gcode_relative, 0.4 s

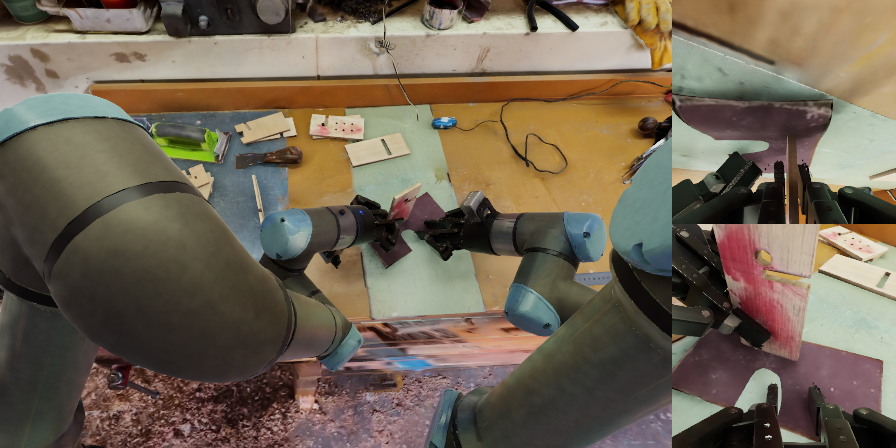R 479 -227 15, 46 54 -71, 77 -64 0, 28. L 496 -155 38, 40 -70 -59, 87 49 1, 13. Camera 100 4 742, 48 -5 -87, -6 -100 2

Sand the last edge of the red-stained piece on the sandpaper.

T1 G91 G1 X0.0 Y0.0 Z0.0 A0.0 B0.0 C0.0 S28.3
T2 G91 G1 X0.5 Y0.4 Z-3.5 A-0.5 B0.1 C0.0 S12.9
